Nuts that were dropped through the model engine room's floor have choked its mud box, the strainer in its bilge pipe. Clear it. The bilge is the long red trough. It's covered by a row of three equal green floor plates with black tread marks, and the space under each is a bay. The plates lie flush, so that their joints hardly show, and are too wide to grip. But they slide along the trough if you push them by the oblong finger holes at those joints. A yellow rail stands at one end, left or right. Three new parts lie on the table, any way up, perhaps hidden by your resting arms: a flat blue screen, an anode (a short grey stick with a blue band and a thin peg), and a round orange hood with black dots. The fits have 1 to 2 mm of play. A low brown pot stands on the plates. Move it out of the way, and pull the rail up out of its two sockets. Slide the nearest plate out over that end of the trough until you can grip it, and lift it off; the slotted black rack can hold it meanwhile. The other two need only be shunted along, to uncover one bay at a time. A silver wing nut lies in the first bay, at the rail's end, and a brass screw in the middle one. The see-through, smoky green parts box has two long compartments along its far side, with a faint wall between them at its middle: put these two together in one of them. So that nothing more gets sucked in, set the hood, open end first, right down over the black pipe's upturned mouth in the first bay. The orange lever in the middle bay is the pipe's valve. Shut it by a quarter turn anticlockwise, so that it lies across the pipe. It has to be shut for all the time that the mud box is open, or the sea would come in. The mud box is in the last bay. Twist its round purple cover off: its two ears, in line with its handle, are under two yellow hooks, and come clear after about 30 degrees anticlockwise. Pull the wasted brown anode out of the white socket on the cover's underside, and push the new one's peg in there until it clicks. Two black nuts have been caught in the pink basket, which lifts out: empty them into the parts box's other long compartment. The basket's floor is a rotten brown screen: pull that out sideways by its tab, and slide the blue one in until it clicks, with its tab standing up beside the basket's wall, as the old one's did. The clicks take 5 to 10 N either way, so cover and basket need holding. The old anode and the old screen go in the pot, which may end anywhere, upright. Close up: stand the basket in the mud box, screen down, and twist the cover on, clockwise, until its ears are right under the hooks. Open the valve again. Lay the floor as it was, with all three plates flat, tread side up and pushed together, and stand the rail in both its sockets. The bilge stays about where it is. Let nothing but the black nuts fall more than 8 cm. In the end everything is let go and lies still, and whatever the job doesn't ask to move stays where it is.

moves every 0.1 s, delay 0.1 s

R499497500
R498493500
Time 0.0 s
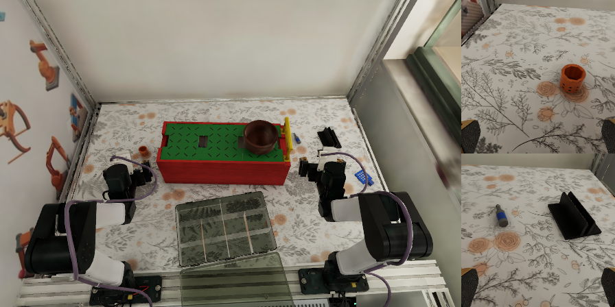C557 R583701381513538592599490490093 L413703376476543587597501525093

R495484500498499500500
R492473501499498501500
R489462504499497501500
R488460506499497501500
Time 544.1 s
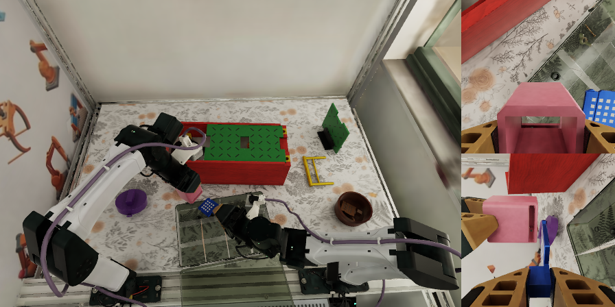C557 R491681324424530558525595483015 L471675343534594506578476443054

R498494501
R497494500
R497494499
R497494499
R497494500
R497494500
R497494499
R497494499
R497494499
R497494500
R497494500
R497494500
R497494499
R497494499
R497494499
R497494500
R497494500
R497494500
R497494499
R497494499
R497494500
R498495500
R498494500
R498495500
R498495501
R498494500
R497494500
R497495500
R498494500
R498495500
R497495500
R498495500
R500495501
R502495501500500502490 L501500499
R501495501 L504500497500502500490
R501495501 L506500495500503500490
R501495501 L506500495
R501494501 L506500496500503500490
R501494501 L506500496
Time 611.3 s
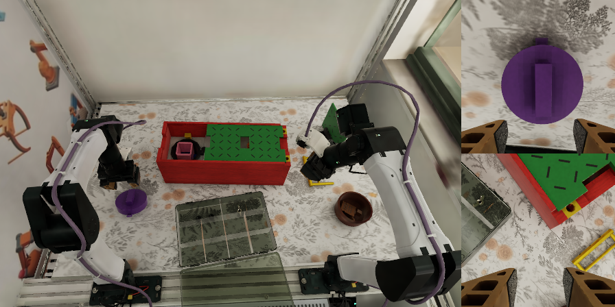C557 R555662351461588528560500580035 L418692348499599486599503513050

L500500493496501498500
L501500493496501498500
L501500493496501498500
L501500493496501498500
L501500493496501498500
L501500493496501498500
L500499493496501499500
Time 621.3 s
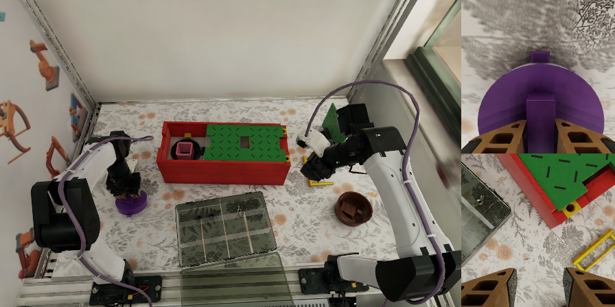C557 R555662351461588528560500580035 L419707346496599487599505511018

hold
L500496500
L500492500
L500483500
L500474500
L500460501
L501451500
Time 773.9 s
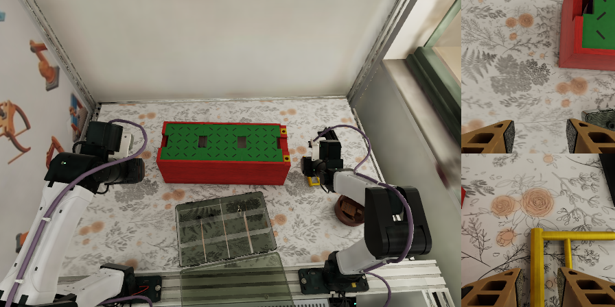C557 R575709382497575566600499506026 L432661346497587549600500505040

R501528489494500500500
R500525489494500500500
R500524488494500499500
R500523487494500499500
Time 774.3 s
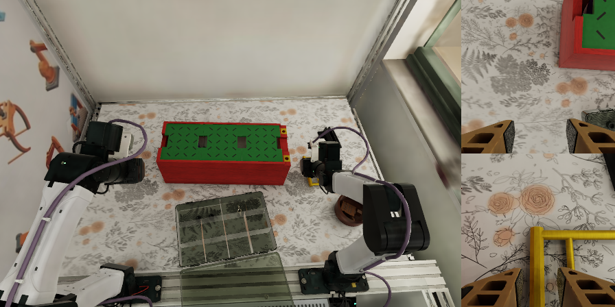C557 R576711383497574567600499506026 L432661346497587549600500505040

R500523487493500500500
R500523486493500500500
R500523486493500499500
R500523486493500499500
R500523486493500500500
R500523486493500499500
R500523487493500499500
R500523486493500500500
R500523486493500500500
R500523486493500499500
R500523486493500499500
R500523487493500500500
R500523486493500500500
R500523486493500499500
R500523487493500499500
R500523486493500500500
R500500500500500500500
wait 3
R500497499
R500493500
R500482499
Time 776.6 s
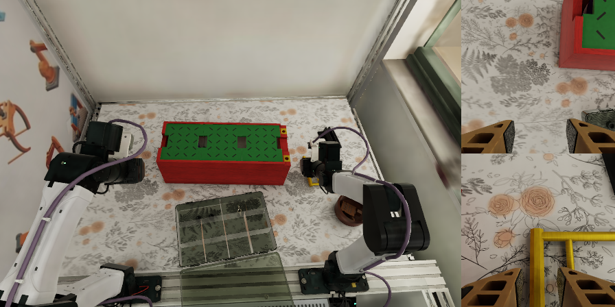C557 R575710384497573568600499506026 L432661346497587549600500505040

R500475497
R500472492495500500500
R500475487492500500500
R500483480488500500500
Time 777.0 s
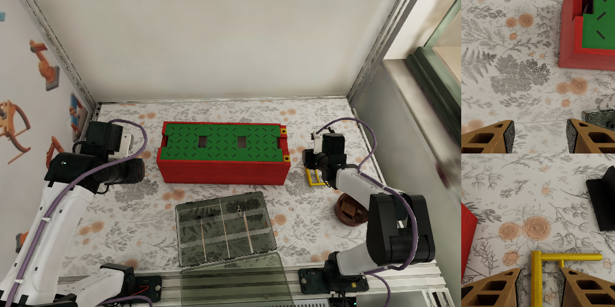C557 R575696387497569572600499505026 L432661346497587549600500505040

R500490475486500500500
R500499475485500500500
R500504476486499499500
R500510480488499499500
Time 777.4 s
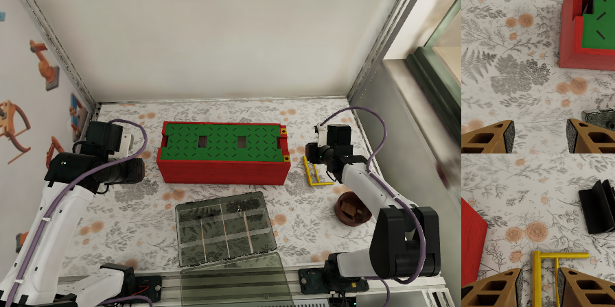C557 R575689384497572569600499505026 L432661346497587549600500505040

R500512483490499499500
R500511487492500500500
R500509489493500500500
R500508491494500500500
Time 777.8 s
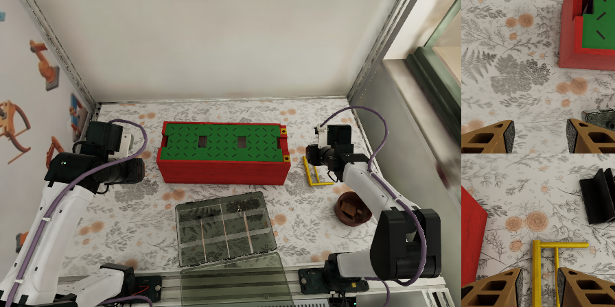C557 R576690382497575566600499506026 L432661346497587549600500505040

R500507491495500500500
R500507492495500500500
R500507492495500500500
R500508492495500500500
R500508492495500500500
R500508492495500500500
R500507492495500500500
R500507492495500500500
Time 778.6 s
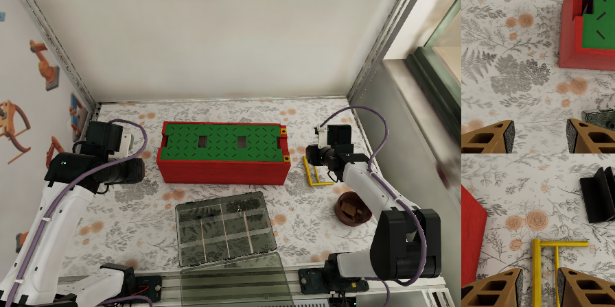C557 R576691382497576565600499506026 L432661346497587549600500505040

R500507493495500500500
R500506494496500500500
R500505494496500500500
R500505494497500500500
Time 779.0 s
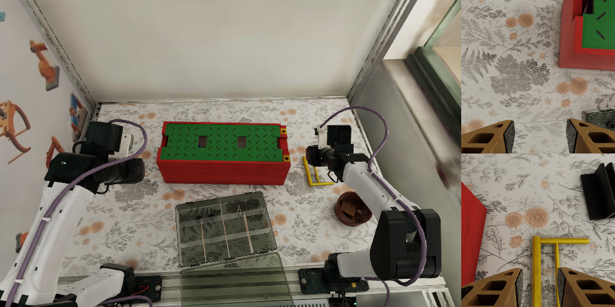C557 R576691381497577564600499506026 L432661346497587549600500505040

R500505495497500500500
R500505495497500500500
R500505495497500500500
R500505495497500500500
R500505495497500500500
R500505495497500500500
R500504496
R500503497
R500502498
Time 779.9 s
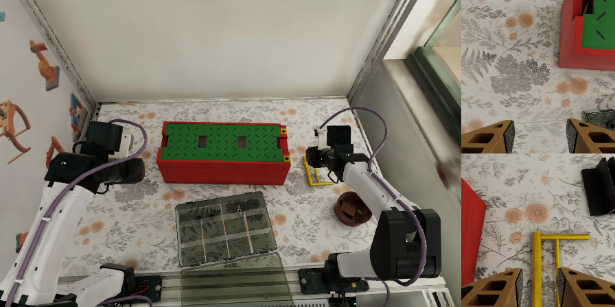C557 R576692380497578563600499506026 L432661346497587549600500505040

hold
hold
hold
hold
R500500501
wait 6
R499509501
R498518501
R498524501
R498524500
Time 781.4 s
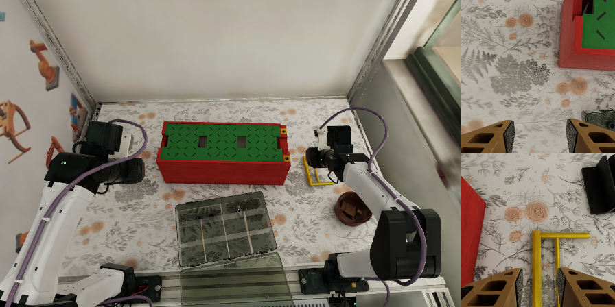C557 R576693380497578562600499506026 L432661346497587549600500505040

R499525500
R499521502
R498521503
R498521502
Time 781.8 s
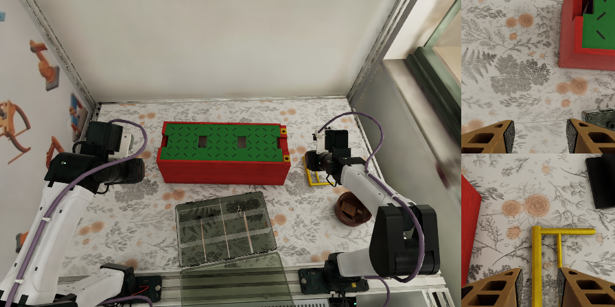C557 R576698380497579562600499506026 L432661346497587549600500505040

R498520501
R498520501
R497520501
R497518501
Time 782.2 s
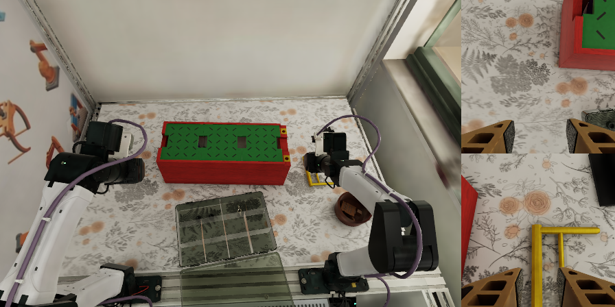C557 R576700380497578562600499506026 L432661346497587549600500505040

R497515500
R497512500
R497512500
R497512499
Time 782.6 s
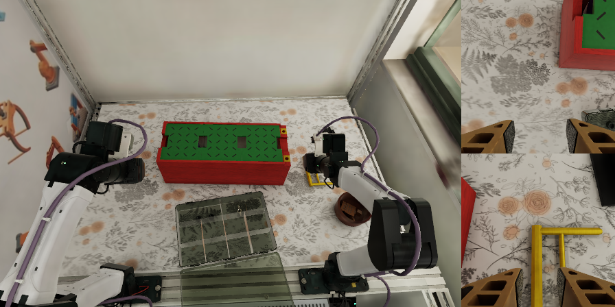C557 R576701380497578562600499506026 L432661346497587549600500505040

R497512498
R497513498
R497513498
R497513498
R497513498
R497513498
R498511498
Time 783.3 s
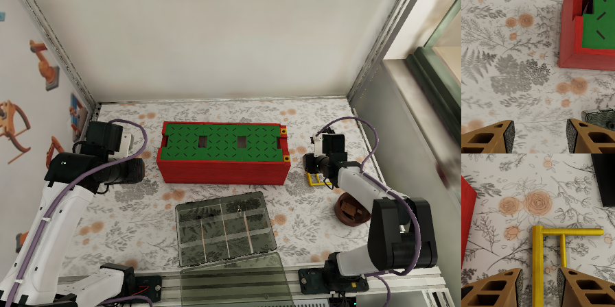C557 R575703380497578562600499507026 L432661346497587549600500505040

R500505500
hold
R501499502
hold
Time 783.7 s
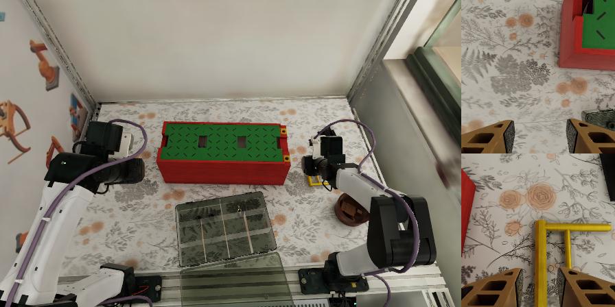C557 R575704380497579562600499507026 L432661346497587549600500505040

hold
hold
R501503500
R501506500
R501512499
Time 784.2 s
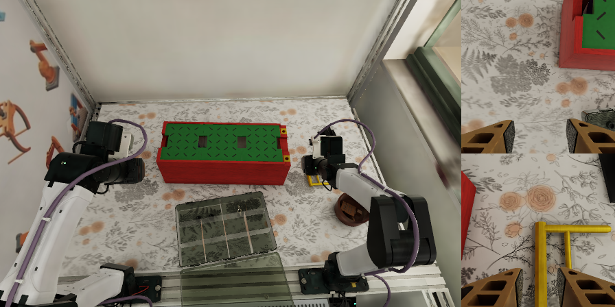C557 R575704380497578562600499506026 L432661346497587549600500505040

R501516499
R501518500
R500516501
R500513502
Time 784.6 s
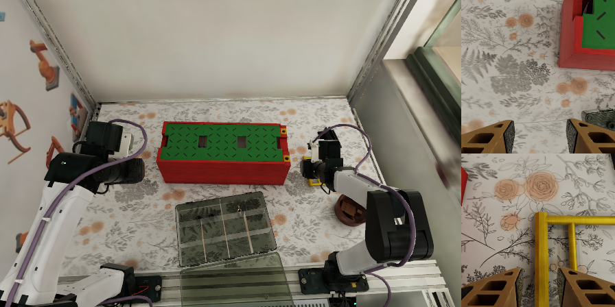C557 R575710379497579561600499506026 L432661346497587549600500505040

R500509503
R501507503
R501506503
R501507502
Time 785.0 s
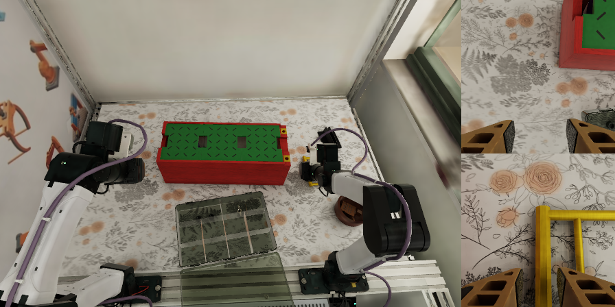C557 R574714379497579561600499506026 L432661346497587549600500505040

R501507501
R501506501
R501506501
R501504501
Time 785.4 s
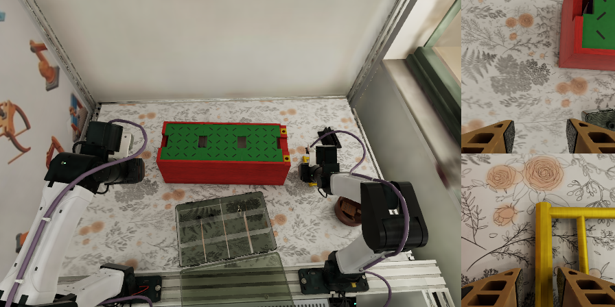C557 R574716379496579562600499506026 L432661346497587549600500505040

R501503500
hold
hold
hold
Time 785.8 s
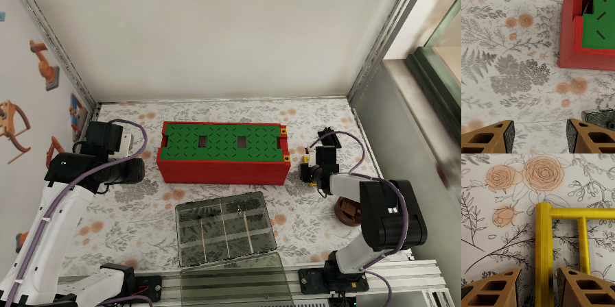C557 R574717380496578562600499506026 L432661346497587549600500505040

hold
hold
hold
hold
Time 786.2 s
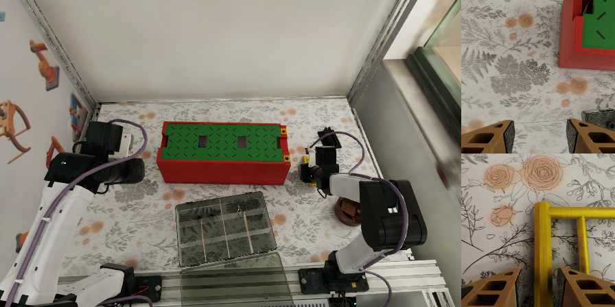C557 R575717379497578562600499506026 L432661346497587549600500505040

hold
R500500500500500500474
R500500500500500500474
R500500500500500500488
R500500500500500500488
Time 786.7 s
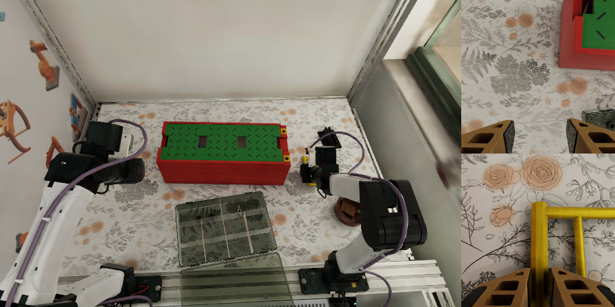C557 R575717379497578562600499506013 L432661346497587549600500505040

R500500500500500500487
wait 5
R500496500
R500492500
R500482500
R500473500
R500458500
R499445503502500501490
R497436505505501505490
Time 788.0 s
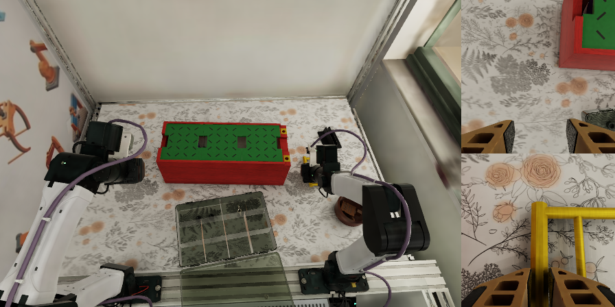C557 R575713378498579561600499506013 L432661346497587549600500505040

R495435503506502508490
R492440500506504514490
R490441498507504518490
R487441499508505523490
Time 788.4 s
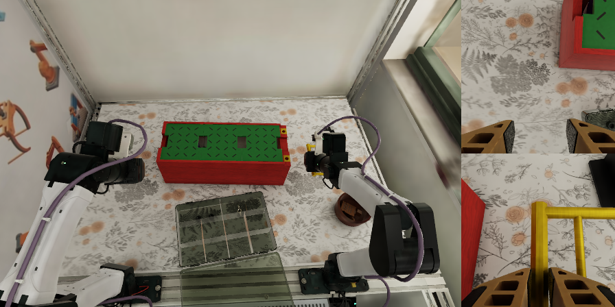C557 R574697381495575566600505502013 L432661346497587549600500505040

R486439500510505525490
R486440502511505527490
R485442502512504528490
R485445502512503528490
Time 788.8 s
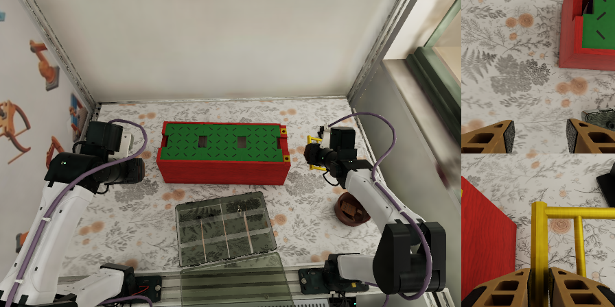C557 R570684380483567572596529496013 L432661346497587549600500505040

R484446503513502528490
R484443505514501528490
R484441507516500529490
R483439506516498529490
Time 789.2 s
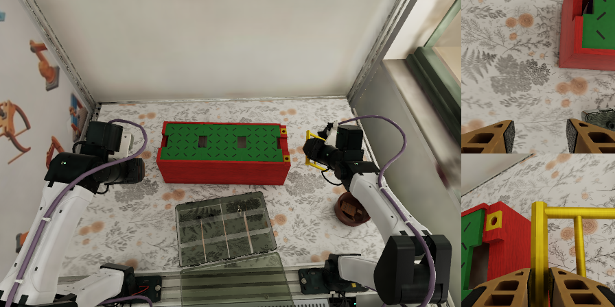C557 R566677380471559575585553492013 L432661346497587549600500505040

R483439505516497530490
R482440504515496529490
R483441502514495528490
R482442501514493527490
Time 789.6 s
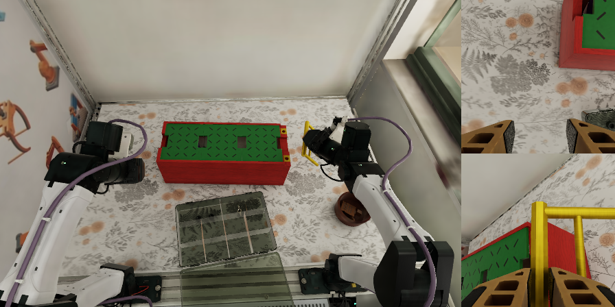C557 R561667382458544579567574495013 L432661346497587549600500505040

R482441499513492527490
R482442498513490528490
R482444497512489528490
R482451497511488526490
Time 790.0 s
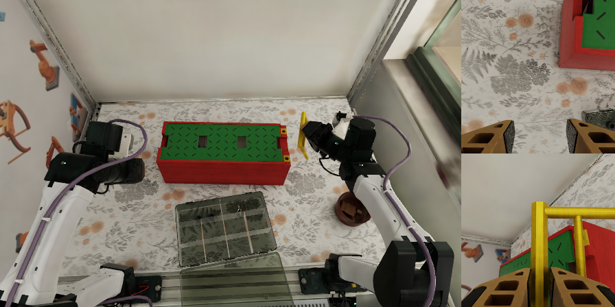C557 R557658384447530579548588499013 L432661346497587549600500505040

R482459497509486524490
R483471497507485522490
R483479497506485521490
R486487495506485518490
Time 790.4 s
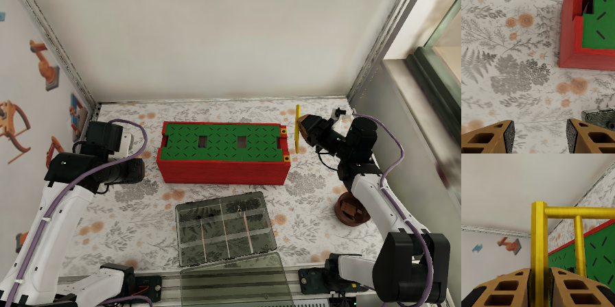C557 R551653384433513573521598503013 L432661346497587549600500505040

R488488495507487515490
R491486494509489510490
R494485494510492507490
R495484493510493504490
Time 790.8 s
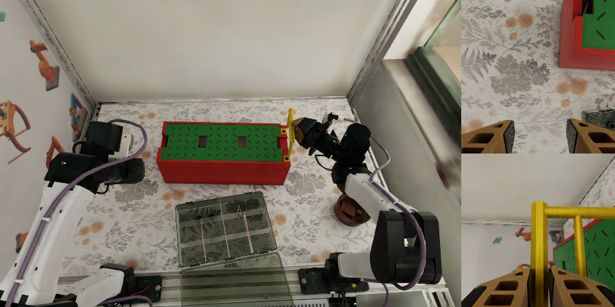C557 R548656385427505568508600502013 L432661346497587549600500505040

R496488494509494503490
R497491495508495502490
R498494495507496501490
R499495495507496500490
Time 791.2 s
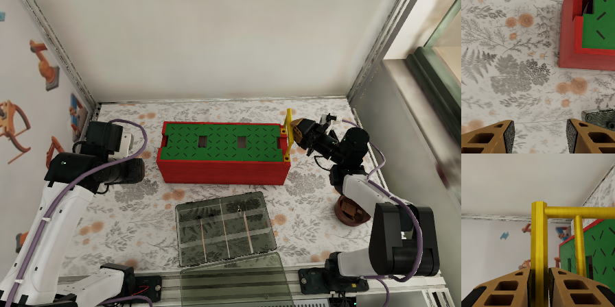C557 R547657384425500566503600504013 L432661346497587549600500505040

R500492495507497499490
R500490496506497499490
R500489496506497499490
R500489496506498499490
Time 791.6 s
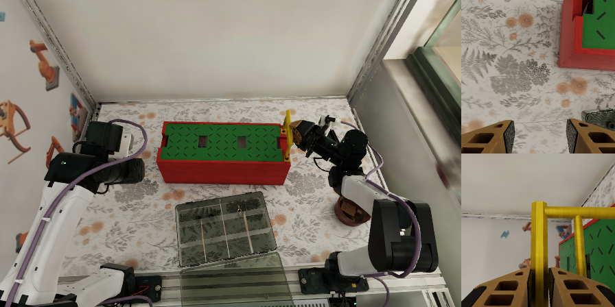C557 R547658384424499565503600505013 L432661346497587549600500505040

R500489496506498499490
R500490496505498499490
R501491497505498499490
R501491497505498499490
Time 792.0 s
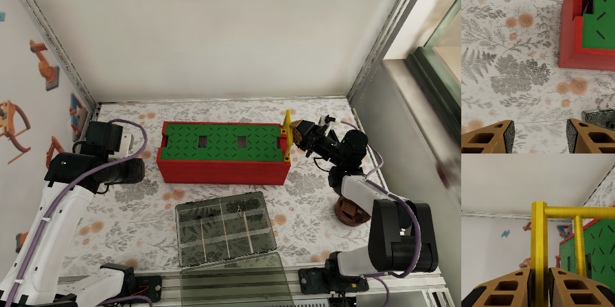C557 R547658384424499565503600505013 L432661346497587549600500505040

R501490497505498499490
R500491496505498499490
R500491496505498499490
R500491496505498499490
R501490497505498499490
R501490497505498498490
R501491497505498499490
R501491498504499499490
R501491498504499499490
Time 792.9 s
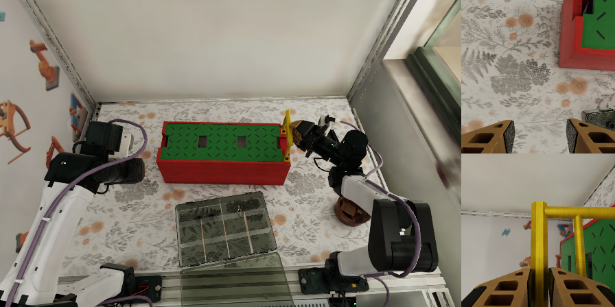C557 R547658384423498564503600506013 L432661346497587549600500505040

R501492498504499499490
R502492498504499499490
R502492498504499499490
R501492498504499499490
R501492498504499499490
R502492498504499499490
R501492498504499499490
R501492498504499499490
R502497500503499500490
R502500501502500500490
R502503501
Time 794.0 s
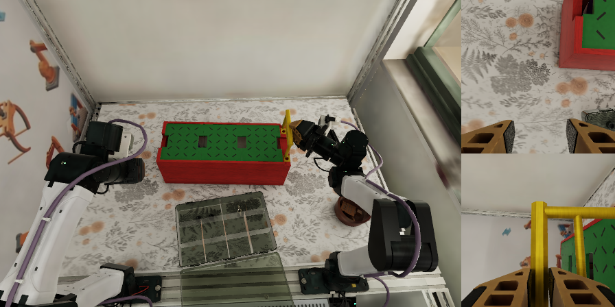C557 R547658384423498564502600507013 L432661346497587549600500505040

R502503501501500501490
R502502502
R502501502501500501490
R502502502
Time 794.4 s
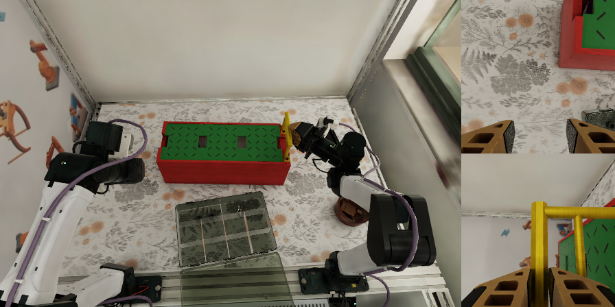C557 R547661384423498564501600504013 L432661346497587549600500505040

R502499501
R502499501
R502499500
R502499500
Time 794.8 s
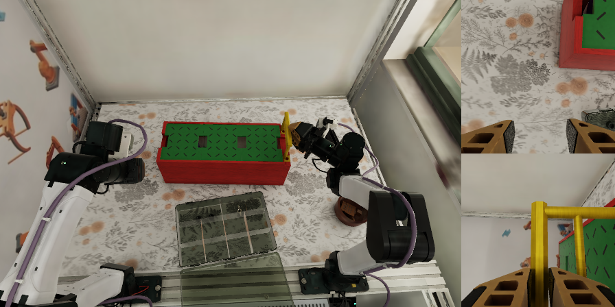C557 R547661385423497564500600505013 L432661346497587549600500505040

R502499500
R502499500
R502499500
R502499500
R502499500
R502499500
R502500500
hold
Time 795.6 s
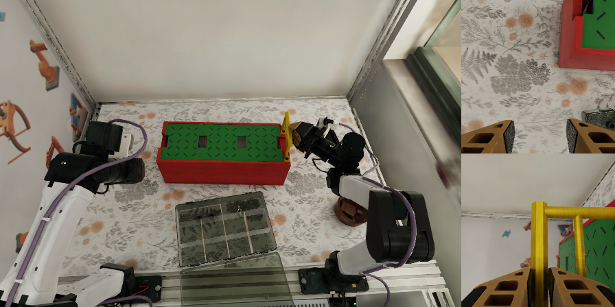C557 R547661385424497565500600505013 L432661346497587549600500505040

hold
hold
R500501499
R500502500500500500490
R500505501499500500490
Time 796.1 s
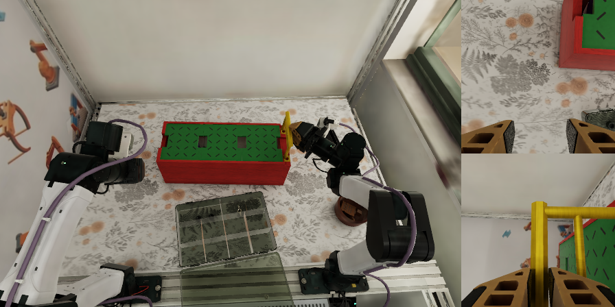C557 R547661385424497565501600505013 L432661346497587549600500505040

R500509502497500500490
R499512503496500500490
R499515504495499500490
R499519505494500500490
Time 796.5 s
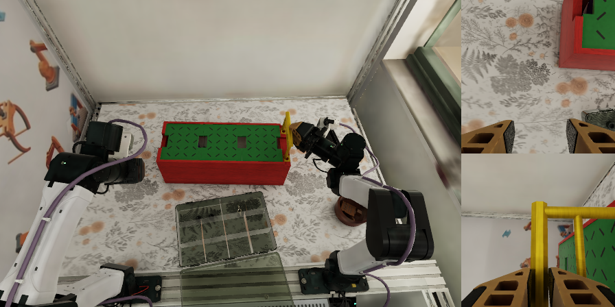C557 R547661385423496564500600506013 L432661346497587549600500505040

R499522505492500500490
R500524506491501500490
R500527507490501500490
R500530508489501500490
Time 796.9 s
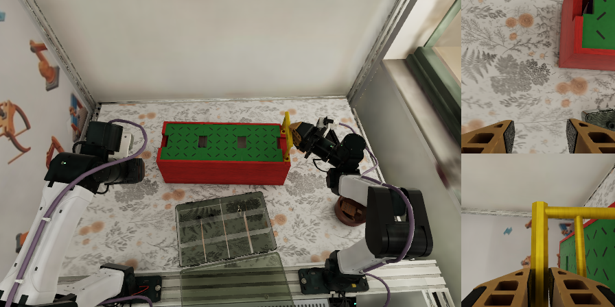C557 R547661385422495563500600507013 L432661346497587549600500505040

R501531508488502500490
R501532508488502499490
R501533509488502499490
R501533508488502499490
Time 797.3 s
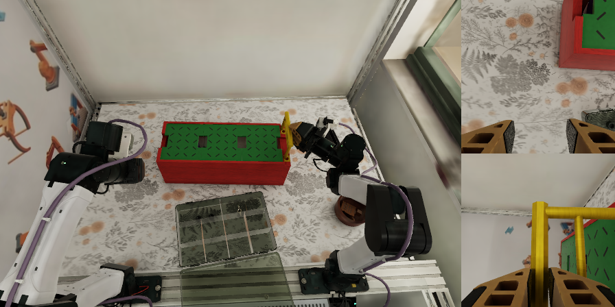C557 R547661385422494562499600507013 L432661346497587549600500505040

R501532508488502499490
R501532508488503498490
R501532508488503498490
R501533508488503498490
R501533508488503498490
R501532508488503498490
R501532508488503498490
R501532508488503498490
R502532508488503498490
R502532508488503498490
R501532508488503498490
R501532508488503498490
R501532508488503498490
R502532508488503498490
R501532508488503498490
R501533508488503498490
R500500500500500500490
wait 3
R499499499499502499490
R499497497498503497490
R499497498498503497490
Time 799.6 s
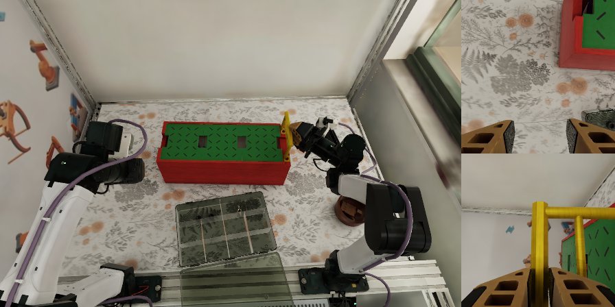C557 R547661385422494562499600508013 L432661346497587549600500505040

R500497498497503498490
R501497499498503499490
R500497500498503500490
R500497499
